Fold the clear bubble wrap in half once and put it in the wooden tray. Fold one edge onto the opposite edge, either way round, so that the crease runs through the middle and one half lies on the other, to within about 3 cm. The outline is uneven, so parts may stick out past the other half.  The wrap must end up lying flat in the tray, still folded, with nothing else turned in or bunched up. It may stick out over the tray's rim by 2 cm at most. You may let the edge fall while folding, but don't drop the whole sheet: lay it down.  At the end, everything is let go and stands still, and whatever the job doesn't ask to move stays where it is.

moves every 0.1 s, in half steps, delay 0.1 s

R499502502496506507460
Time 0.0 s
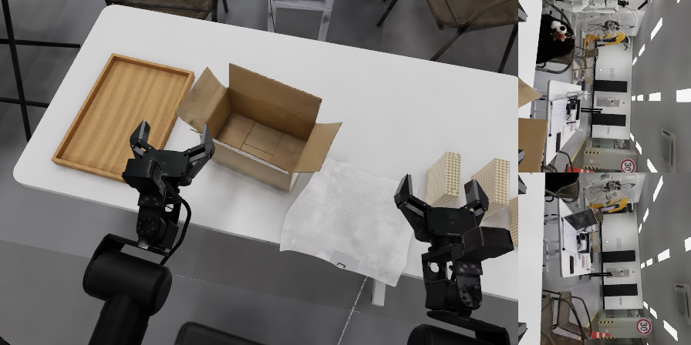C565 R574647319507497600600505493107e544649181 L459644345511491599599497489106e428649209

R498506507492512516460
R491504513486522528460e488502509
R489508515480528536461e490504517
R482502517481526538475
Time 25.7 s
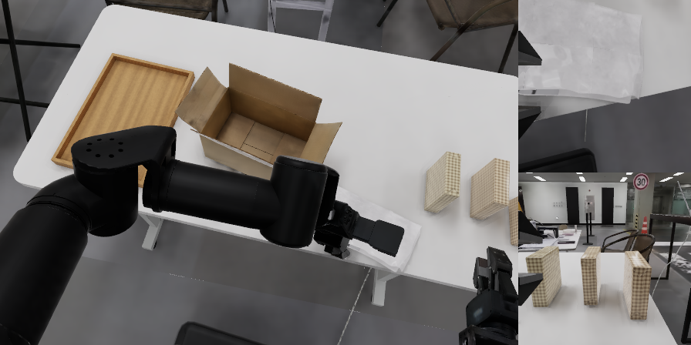C565 R597662282532529590493596472029e602608164 L544694296541591496459515410041e445615295

L497504503500500500460
L496504501500500500460
L495506495499500502470
L492510500501498504485
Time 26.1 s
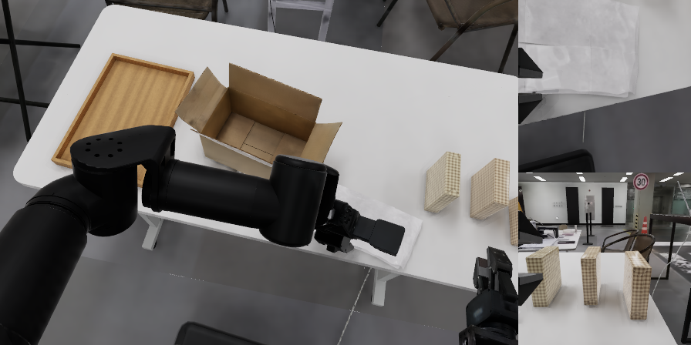C565 R597662282532529590493596472029e602608164 L545693296542591496459515410013e445615295

L492508502500498502490
L494508501499500502490
L494490501499500502490
L494474501
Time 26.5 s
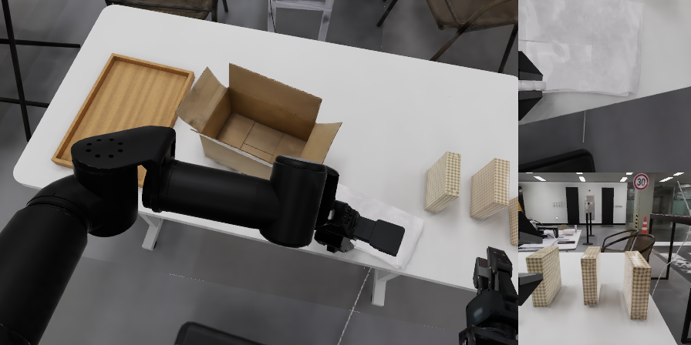C565 R597662282532529590493596472029e602608164 L544693296541591496459515410010e445615295

L497454503
L503436503
L503456505
L503480503
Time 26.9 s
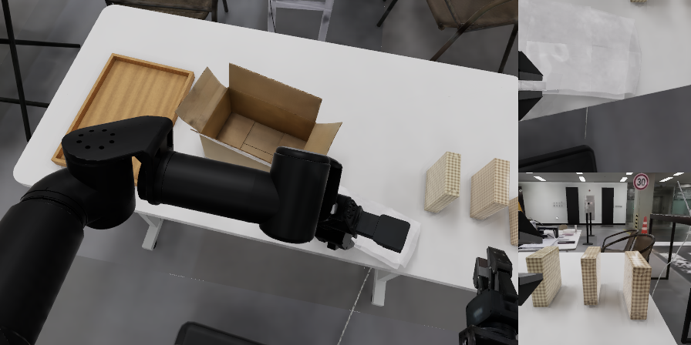C565 R597662282532529590493596472029e602608164 L543685296540592496459514410010e444612296

L499496502
hold
hold
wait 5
L498484482
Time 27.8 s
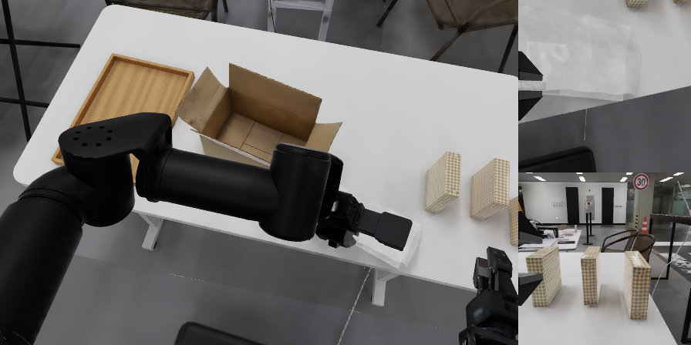C565 R597662282532529590493596472029e602608164 L543684296540591496459514410010e444612297

L496466466
L495440439
L491424422
L469422425
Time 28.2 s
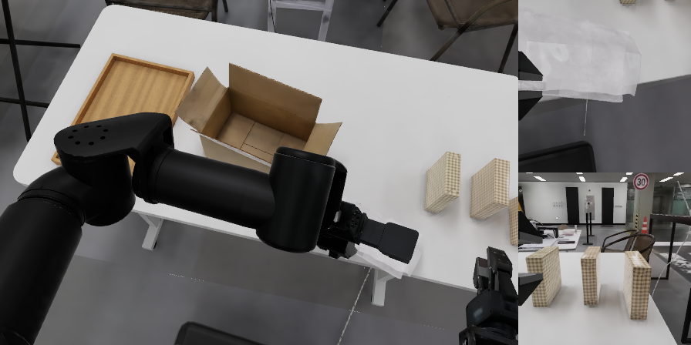C565 R597662282532529590493596472029e602608164 L541676288539592497460514410010e443612297

L447426437500498498490
L409456484500494498490
L390478513499494496490e384488506
L369494537500490500490e359464506
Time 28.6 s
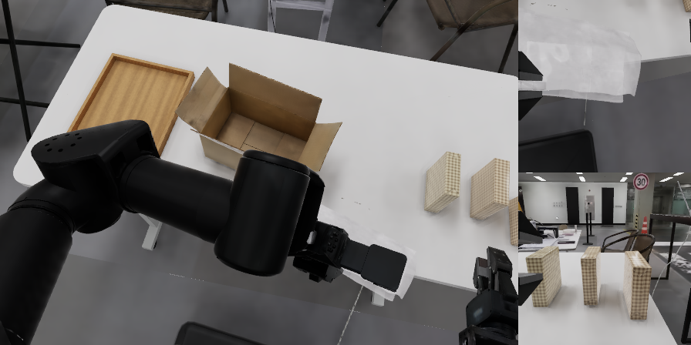C565 R597662282532529590493596472029e602608164 L527664280540591497461514409010e434614296

L374490540502490500490
L374492542502490501490
L373492536502492501490
L371494536502492501490e354422444
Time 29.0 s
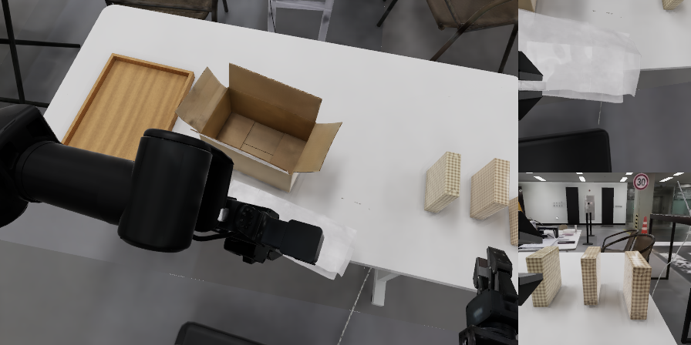C565 R597662282532529590493596472029e602608164 L502662287541591500467514407010e405604293

L369498535500490502490
L367498537500490502490
L367498536500490502490
L368498533499490502490
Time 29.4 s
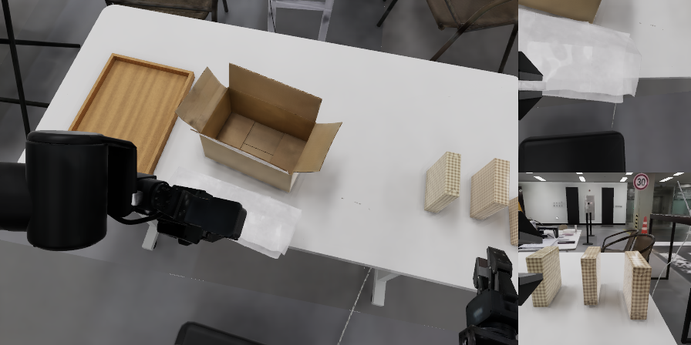C565 R597662282532529590493596472029e602608164 L476661295541591503472515405010e378590277

L368498533499490502490
L367498537500488502490
L367500536500488502490
L367502536499488502491
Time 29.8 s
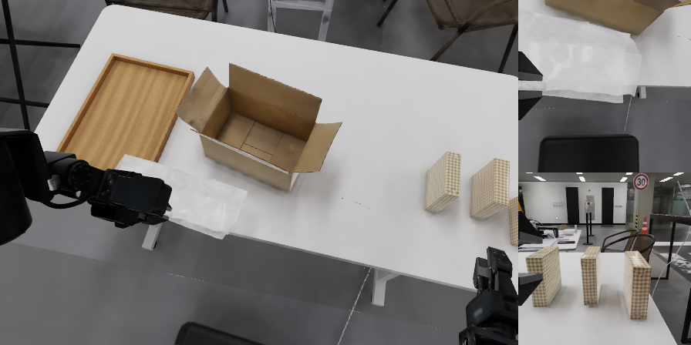C565 R597662282532529590493596472029e602608164 L447659303540591506478516404010e363578252

L365502538499488502491
L370500549499488502491e494462460
L375500560499488502491e500472485
L395500574499482502491
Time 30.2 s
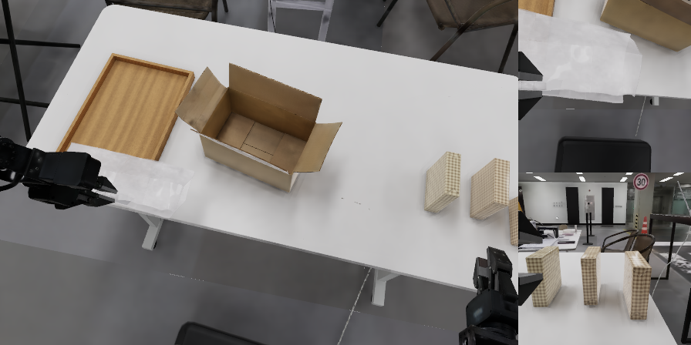C565 R597662282532529590493596472029e602608164 L422658313540592508485515402010e361572242

L413500582499474502491
L448500579500462500491
L466498577502450500491
L482496575502448500491
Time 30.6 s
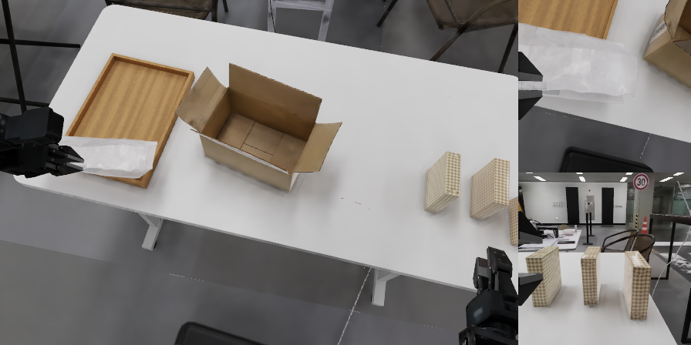C565 R597662282532529590493596472029e602608164 L408658328536592517512514402009e362573246

L487496580502450501491
L499496585500450502491
L504496590500450500491
L511494594502450500491
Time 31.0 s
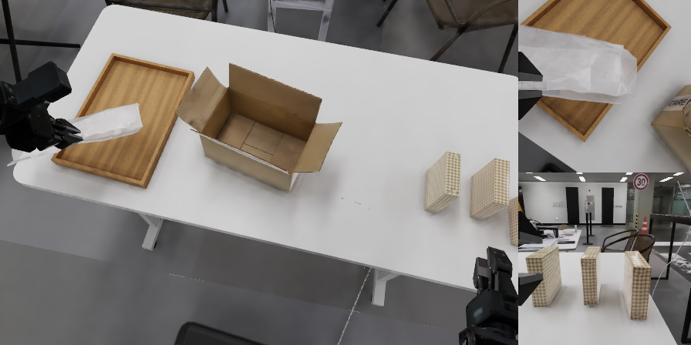C565 R597662282532529590493596472029e602608164 L406658342527592528544514411009e364577254

L510494597502448500491
L514494597502450500491
L512494598502448500491
L515498593502448500491
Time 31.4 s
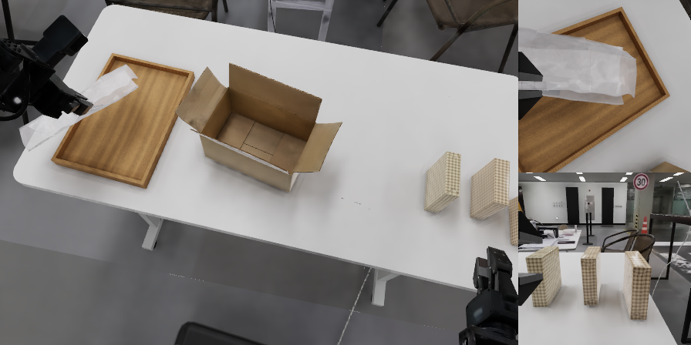C565 R597662282532529590493596472029e602608164 L408657361514592536574514434009e372584271

L516500589500448500491
L528524571500456498491e577546569
L539544558500464498491e574552556
L552582518497478497491
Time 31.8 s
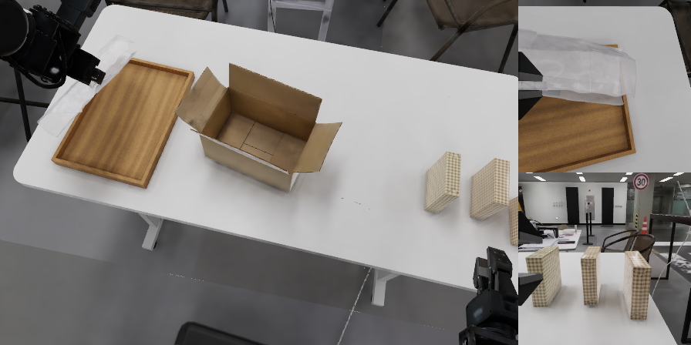C565 R597662282532529590493596472029e602608164 L413661379500591540593515466009e387592286

L561598495498490499491
L551600483496494501491
L551594481
L539576484
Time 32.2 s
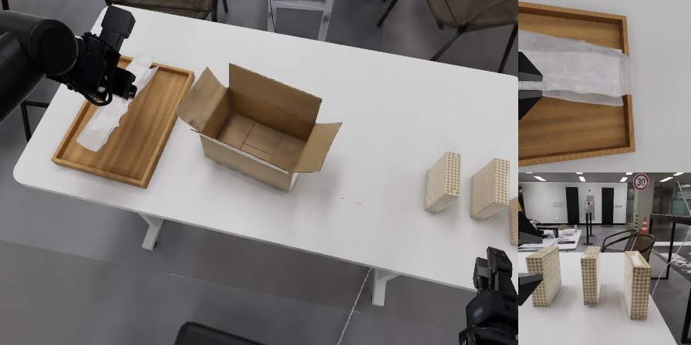C565 R597662282532529590493596472029e602608164 L424678379498592540595514471009e395601289

L531564484
L517548487
L514538488
L506524492
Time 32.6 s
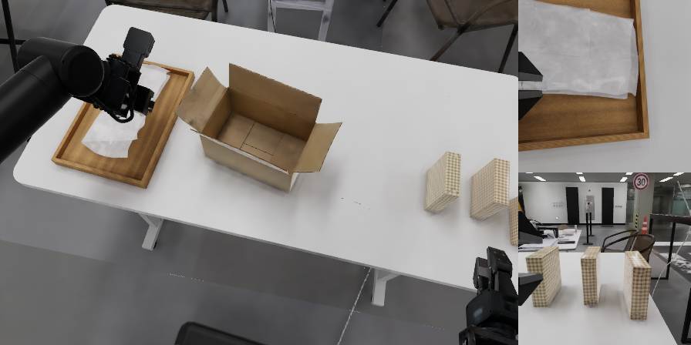C565 R597662282532529590493596472029e602608164 L429687377499592540595514471009e398605289

L503514495
L497508497
L499506496
L499506496
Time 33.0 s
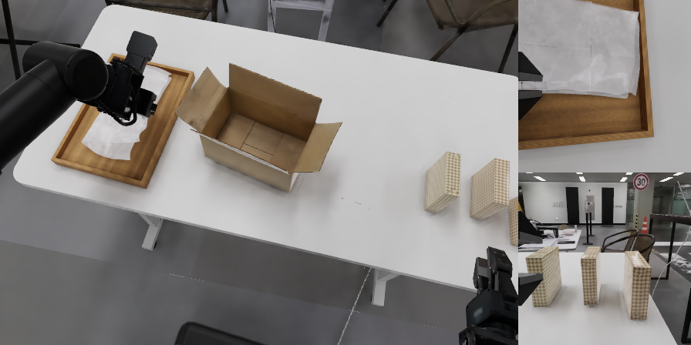C565 R597662282532529590493596472029e602608164 L429688377499592540595514471009e398606289

L499506496
L500506498
hold
hold
hold
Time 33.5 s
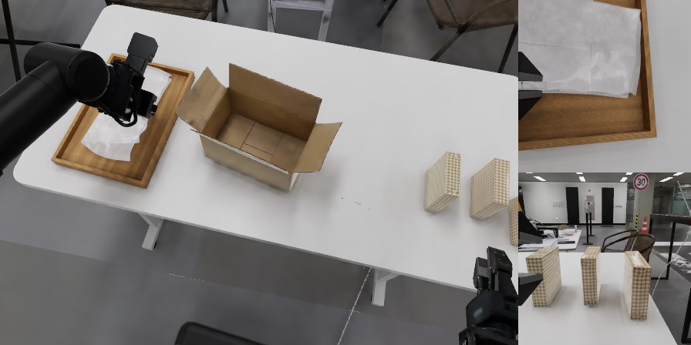C565 R597662282532529590493596472029e602608164 L429688377498592539595514471009e398606289

hold
L499502494
L497504488
L494504485
L493502487
L496500491
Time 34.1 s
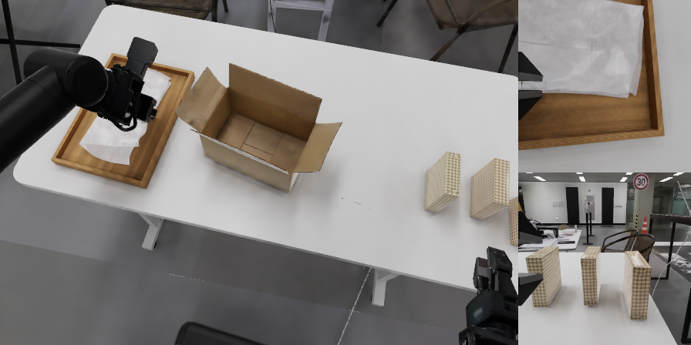C565 R597662282532529590493596472029e602608164 L429689374498592539595514471009e397607288

L497500497
hold
hold
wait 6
L500500500500500500531
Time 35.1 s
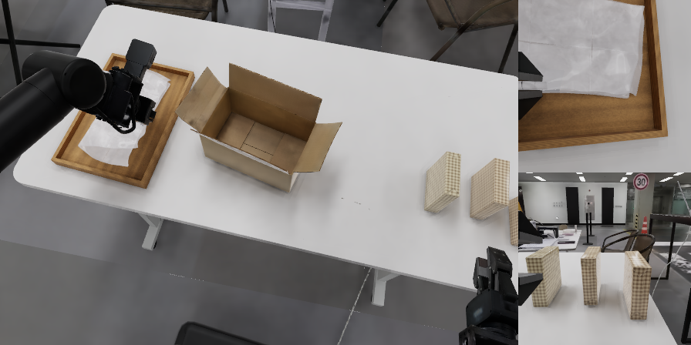C565 R597662282532529590493596472029e602608164 L428690374498592539595514471009e396607287

L500500500500500500531
L500500500500500500525
L500500500500500500508
hold
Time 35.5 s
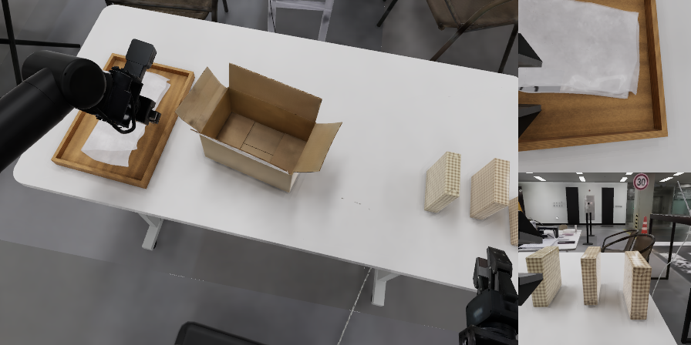C565 R597662282532529590493596472029e602608164 L428690374498592539595514471038e396607287

hold
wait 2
L501474496
L502448491
L500434490504500499500
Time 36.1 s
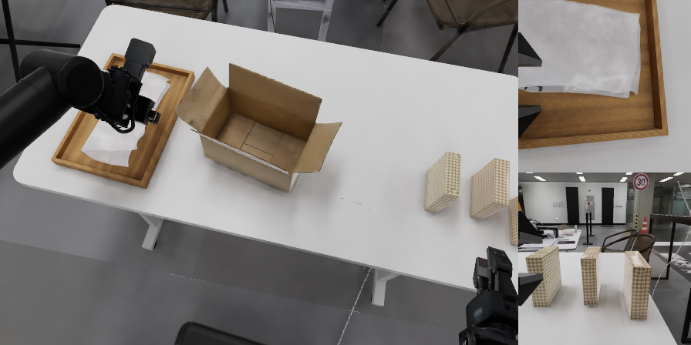C565 R597662282532529590493596472029e602608164 L428687372498592538595514471038e394606287

L501432487508500498500
L496436476517502496500
L495436470527506491500
L488438462531506492500
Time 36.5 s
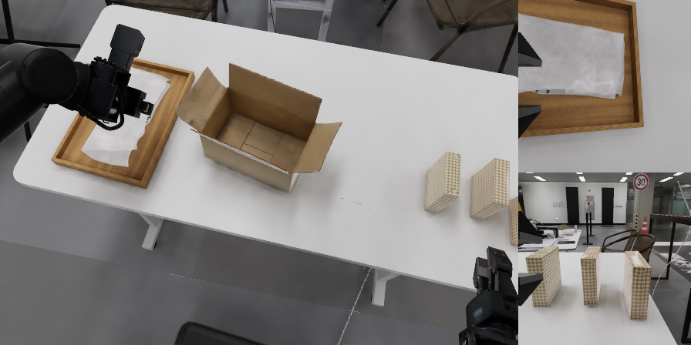C565 R597662282532529590493596472029e602608164 L427671369502587550595514472038e383600279

L491438457531504492500
L492440452529506491500
L492440452529506491500
L494468468517504496500
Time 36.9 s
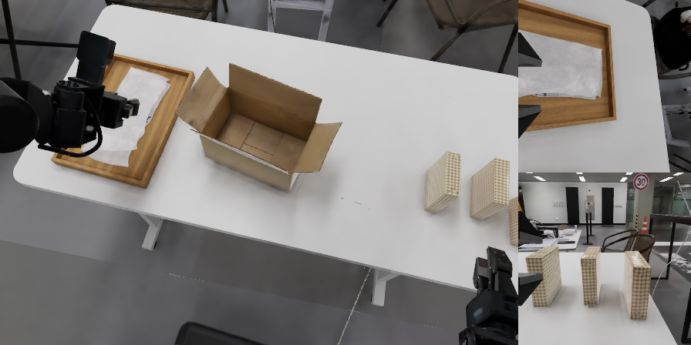C565 R597662282532529590493596472029e602608164 L426658363509574567595513473038e371591267

L500500482
L502508493
hold
hold
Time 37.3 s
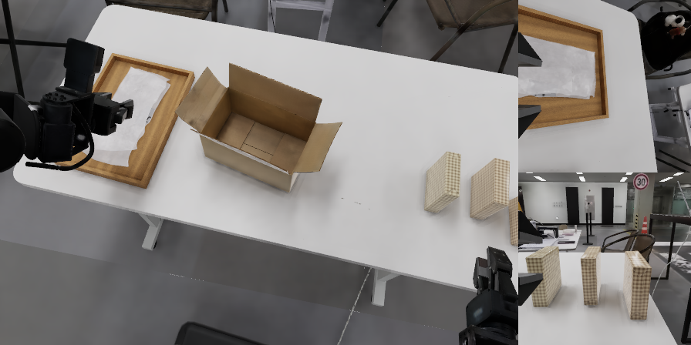C565 R597662282532529590493596472029e602608164 L425656360510571570595514472038e368585263

hold
hold
hold
hold
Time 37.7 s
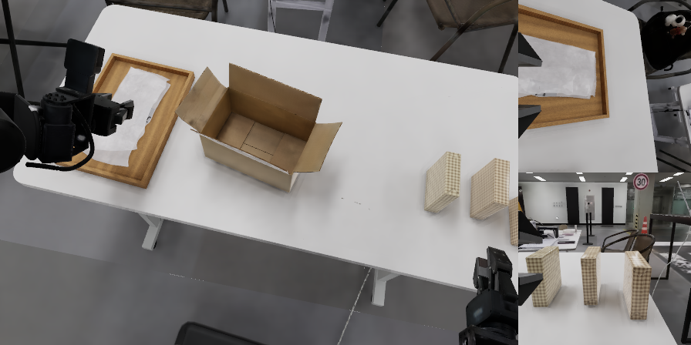C565 R597662282532529590493596472029e602608164 L425656360510571570595514472038e368585263

hold
hold
hold
hold
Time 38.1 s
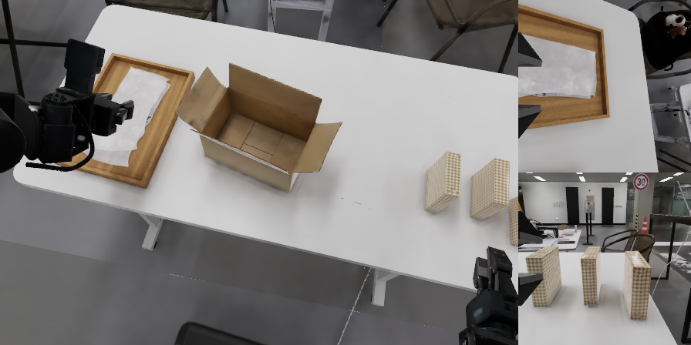C565 R597662282532529590493596472029e602608164 L425656360510571570595514472038e368585263

hold
hold
hold
hold
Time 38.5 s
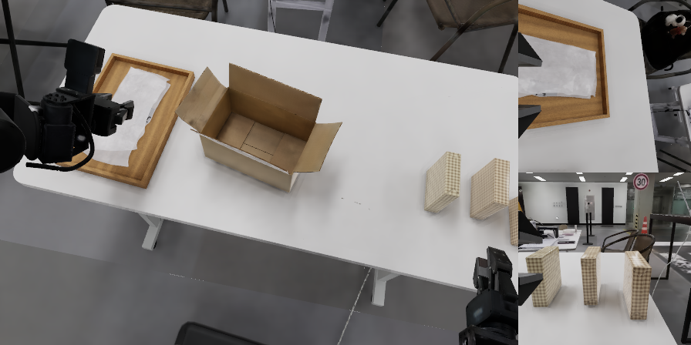C565 R597662282532529590493596472029e602608164 L425656360510571570595514472038e368585263

done
